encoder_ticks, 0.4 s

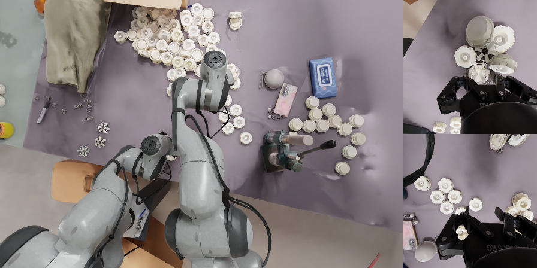R joints 34 40 -23 -87 21 113 20, 632 -44 125, -18 5 -98, 25 97 0, 75. L joints -37 12 14 -153 -14 162 36, 382 102 29, -3 -2 -100, 71 71 -3, 63. Camera 469 -99 1025, 0 6 -100, 19 -98 -6
2436,2501,1790,1061,2292,3329,2274,75,1628,2179,2204,313,1888,3890,2460,63

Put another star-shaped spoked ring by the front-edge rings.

2438,2503,1788,1062,2288,3326,2279,76,1629,2178,2204,313,1888,3889,2461,20
